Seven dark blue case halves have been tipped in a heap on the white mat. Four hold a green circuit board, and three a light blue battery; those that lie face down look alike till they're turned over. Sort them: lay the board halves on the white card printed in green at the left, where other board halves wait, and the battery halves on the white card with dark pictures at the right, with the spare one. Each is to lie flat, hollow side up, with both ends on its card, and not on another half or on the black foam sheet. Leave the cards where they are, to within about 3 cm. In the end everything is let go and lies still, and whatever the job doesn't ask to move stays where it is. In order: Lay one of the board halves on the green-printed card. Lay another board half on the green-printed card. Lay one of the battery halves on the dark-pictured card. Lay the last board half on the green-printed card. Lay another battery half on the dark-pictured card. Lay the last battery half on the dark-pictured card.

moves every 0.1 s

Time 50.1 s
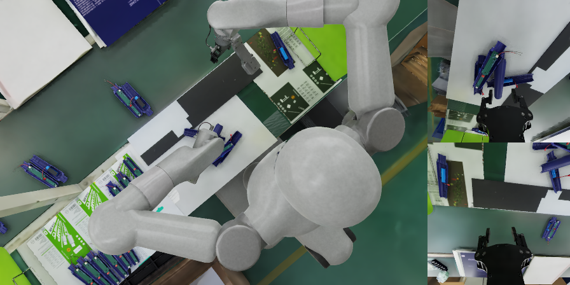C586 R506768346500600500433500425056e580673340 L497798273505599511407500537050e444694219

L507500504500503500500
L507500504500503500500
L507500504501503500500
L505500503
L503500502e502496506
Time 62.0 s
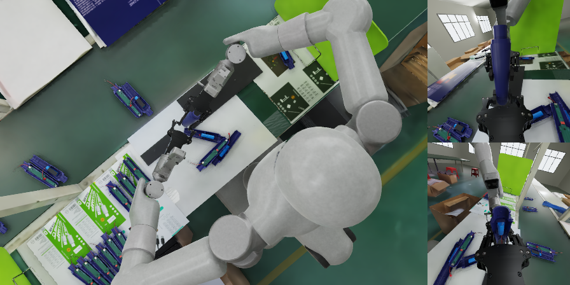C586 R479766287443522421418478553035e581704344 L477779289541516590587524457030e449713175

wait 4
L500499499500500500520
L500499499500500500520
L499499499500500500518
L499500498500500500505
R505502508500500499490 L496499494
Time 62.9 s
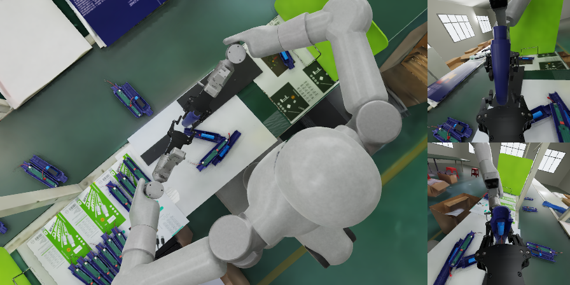C586 R479766287443522421418478552035e582703344 L477779289541516590587523456049e449712174

R510504517501500498490 L494498489
R516507524504503495490 L492498484
R521508524507505491490 L491498481
R525507519510505488490 L492503482496501501500
R525506514511506487490 L494509485492501502500
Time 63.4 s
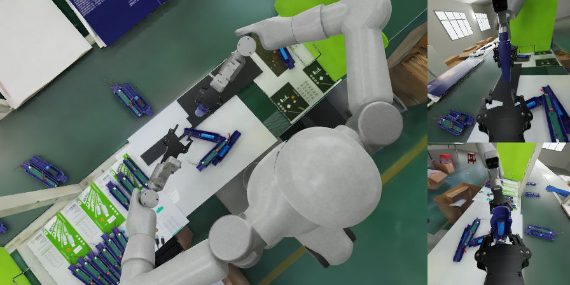C586 R489771296444540427418486555035e591697346 L474779281542520589586522455049e451709170

R525505512511506487490e531481502 L499511494491502503500
R526505512511505487490e531485500 L503513500490503503500
R527504513511506487490 L506510501489503503500
R527505512511506487490 L507507499489503503500
R528506512511506487490 L506504497489504503500
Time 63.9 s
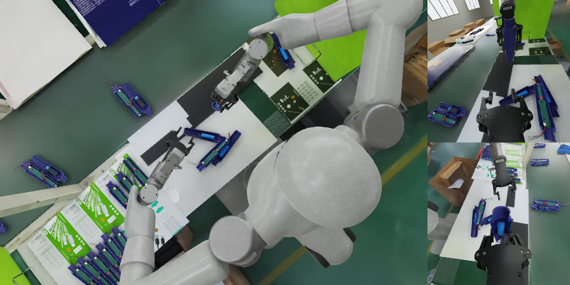C586 R502776301451565442421495561035e602688346 L476786279544538581583517447049e451707168

R528506512511505487490e522493497 L505504497489504503500
R528506512511505487490e522498497 L505503497490503504500
R528506510510506488490 L506503497490503504500
R529507510510505488490 L506503496490503503500
R529507511510505488490 L506502496490503503500
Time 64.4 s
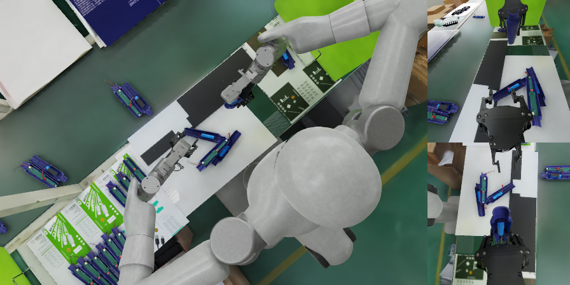C586 R520781308467587463428502569035e611684344 L479790276546558567579508439049e451704168

R528508511510505488490e510501498 L506502495489504503505
R528508510509505488490e509505499 L506502496489504503505
R529509508508505489490 L506502497489504504500
R529509509509504489490 L508502496490504503500
R529508510509504488490 L507501496490504503500
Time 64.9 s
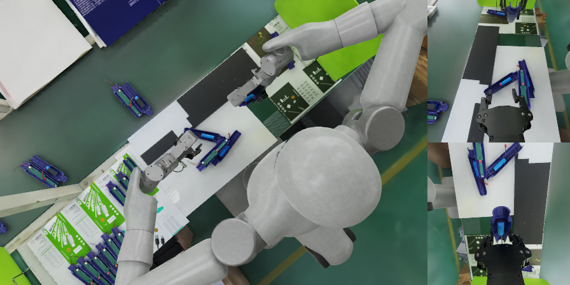C586 R536786313485597481435505576035e613684343 L483792272546573550574498433053e449704171

R529508509509504488490 L507502495489503504500
R529509509509504489490e501505501 L507501496490504504500e496504510
R530509509508504489490e501507501 L507502495489504503500e495505512
R530510507507504490490 L508503494489503502500
R530510507508504489490 L508503494489504503500
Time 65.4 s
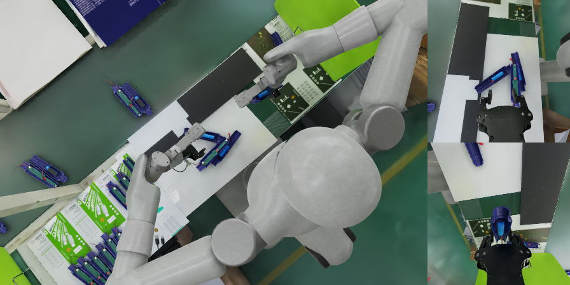C586 R551790319505600498442505582035e612684344 L486794268544585530571488430053e447705178

R531510507507504489490 L507502495489504503500
R530510507507504489490 L507502495489504503500
R531511507507504489490 L506503494489504503500
R530509510509503490490 L506503494489504503500
R530508512509503490490 L505503494489504504500
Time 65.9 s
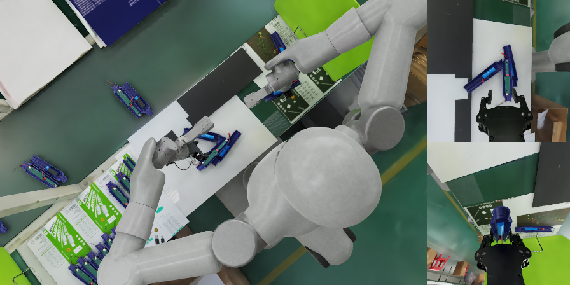C586 R568796323524597510451504587035e606682344 L490796265541591508567476430053e444705189

R529508512508502490490 L505503494489504504500
R528511511508503490490 L506503494490503503500
R527514510507503490490 L505503495490503503500
R517510505504501494490 L503502497494502502500
R511513503502501496490 L502501498495502502500
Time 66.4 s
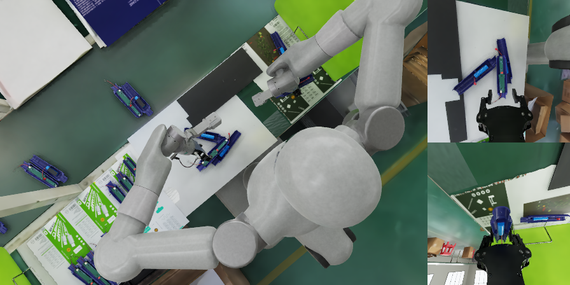C586 R579800327538591518455501589035e597682345 L492797262537593493565468431053e443705199

R510517503502501497490 L502502496493502502500
R511518502502501497490 L503502497494502502500
R507510500 L500501499497501502500
R503509500 L500500499498501501500
R501510501 L500501499497501501500
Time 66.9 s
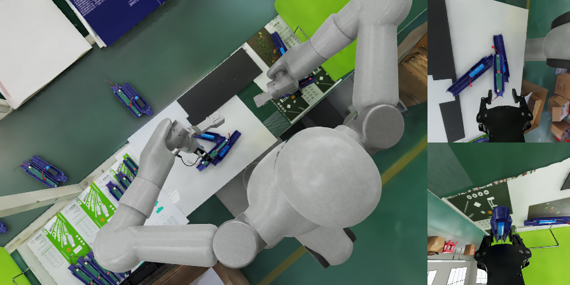C586 R582806328541589520456500590035e594687345 L494797260535592484564464432053e443705205

R501511500 L500501499497501501500e500493511
R501509500501500499490 L500501499e500491510
R501507501 L498500500499501502500
R500507500 L499500499498501501505
R499508500 L500500499498501501505
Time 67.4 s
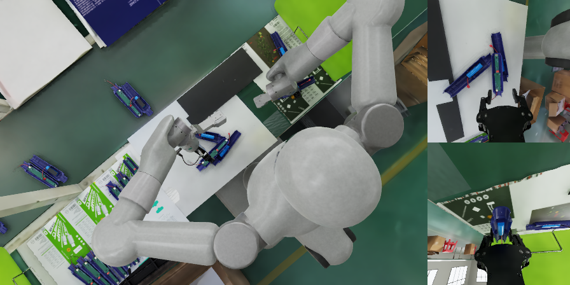C586 R583811328542588520456500590035e592690346 L494798259533592479563462433056e443702210

R499507500e502509501 L500501499
R499504501e504507501
R501502500 Le500495504
Le500495504
L498500501
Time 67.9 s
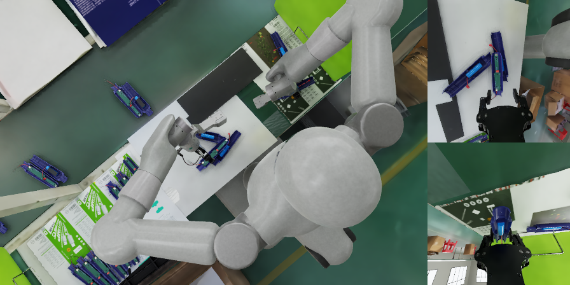C586 R583812328542588520456500590035e593692346 L494798259533592478563462433057e443701211

hold
hold
hold
hold
hold
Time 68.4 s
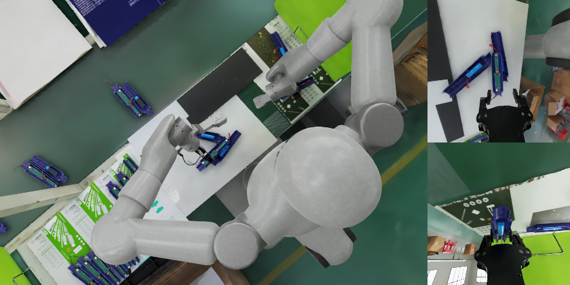C586 R583812328542588521456500590035e593692346 L494798259533592478563462433057e443701209

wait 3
R500500500500500500514 L497505495504499503500
R499500500500500500513 L494510490509498505500
R499499500500500500511 L493514484512497506500
R500498500 L492516483514497507500
L498520485510498504500
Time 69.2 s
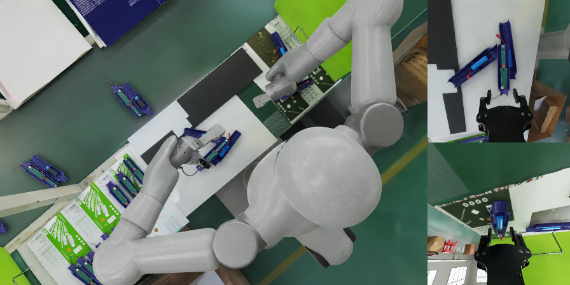C586 R582812328542588521456500590047e593692346 L489805255522598498569483430057e443704196

L503523487506498502500
L505522493
L507519495e500507506
L505515498e499504509
L503511498
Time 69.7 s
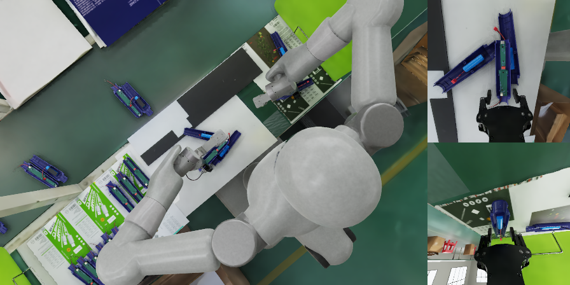C586 R582812328542589521456500590047e593692346 L491814253521598503570487430057e443708194

L501506498499500500460
L501502498499500499460
L501500499500500499460
L501500499500500500463
L500500499500500500463
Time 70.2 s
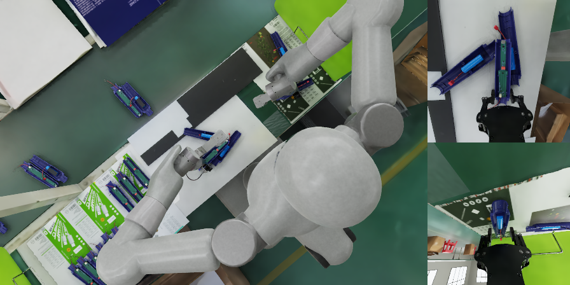C586 R582812328542589521456500590047e593692346 L491815253521598502570487430038e443708194

L500500499500500500463
R497491498 L500494499
R494483497 L500487499
R488472498 L500476501
R486464497 L500469502
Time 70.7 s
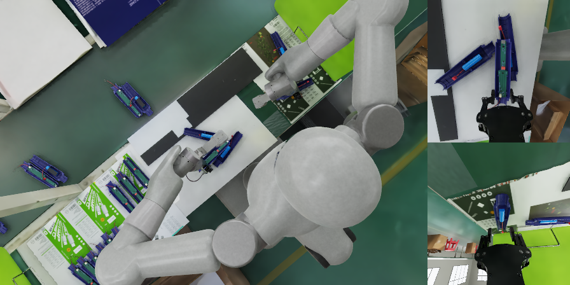C586 R581804325543588519457501590047e593686345 L492808252521598502570486430038e443705192

R486469500 L499472503
R489477502 L499478503
R495488501 L499488502
R497496502 L499496502
hold
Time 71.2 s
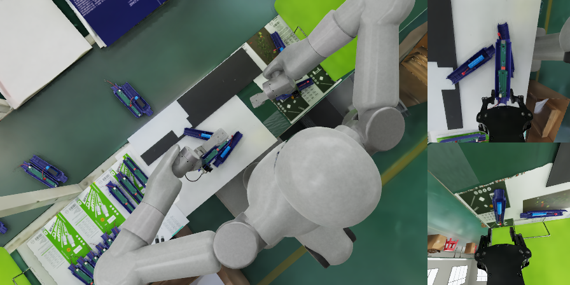C586 R578796325542589520456500590047e591678343 L492801253521598502570486430038e443701190

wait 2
R493500496498498503500 L490499499501507501490
R488501490496497505500 L480500498502513501490
R486501486495497506500 L470500497503515502490
R485502485495497506500 L467500496503517502490
R485502485495497506500e498498499 L466500495503518502490
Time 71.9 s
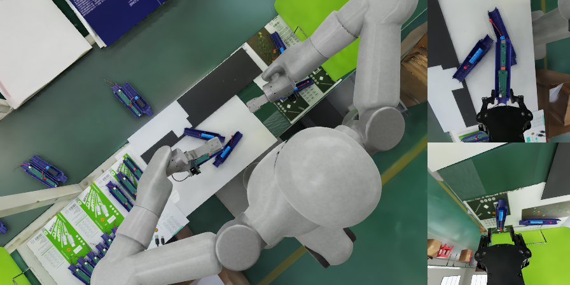C586 R571796320533593516451502587047e593678344 L480801251520598501548491413038e444696187

R485502485495497506500e497497499 L466500495503518503490
R484500487496497506500 L466500494503518503490
R484500486496497506500 L466499494503518502490e504503485
R484501486495496507500 L465500494503518502490e504506484
R485502485495496507500 L466501494503517501490
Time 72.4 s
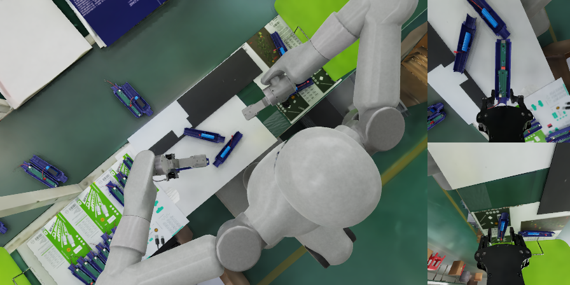C586 R563797313521597510446503584047e593678343 L463801248517599501515498401038e445695181

R485501485495497506500 L467501493503517502490
R485501485495497506500 L465500493503517502490
R485501486495497506500 L466500492502517502490
R485502485495497506500 L465500492503516502490
R484501485495497506500 L466500491503516502490e503504492
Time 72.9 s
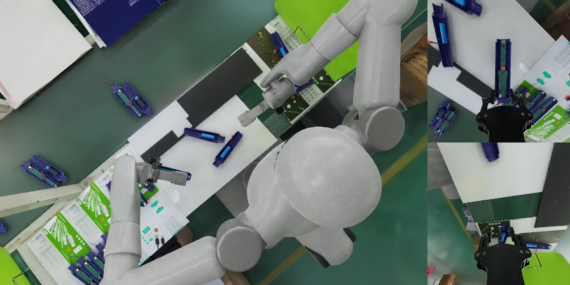C586 R556798307511599504441504581047e593679344 L448801245514599501484503401038e446694178

R485501485495496506500 L466500490503515502490e502505493
R485501485495496506500e505511503 L468501490503515501490
R486501485495497506500e507513504 L467500490502515501490
R486502484494497506500 L468500489502514502490
R485502484495497506500 L468500489502513502490
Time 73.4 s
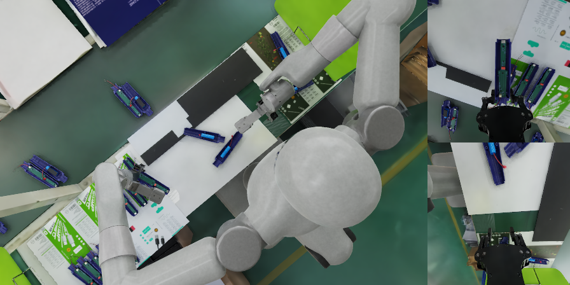C586 R547798299499600494435504576047e595683345 L429801239511599502454507412038e447695176

R485501485495497506500 L469501487502512501490
R485501485495496506500e505514503 L469500487502512501490
R485501486495497506500e506516503 L470500485502511501490
R486502485494498506500 L470501485502510501490
R485502486495497506500 L471501483501508500490
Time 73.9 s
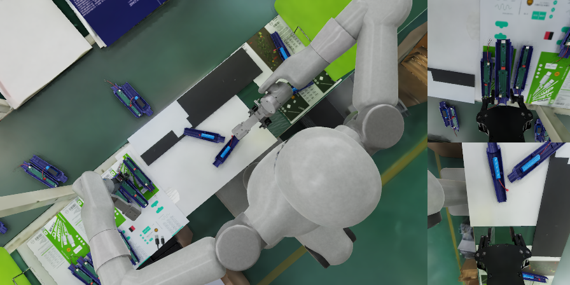C586 R539799292488598485430503571047e595688346 L413801232510599504435509424038e447697176

R485502486496497506500 L472500482501507500490
R485501486495497506500e503516502 L473500481501505500490
R484501486495497506500e505518502 L474501480500503500490
R485502486495498506500 L475502478
R486502485495497506500 L477504477500501500490
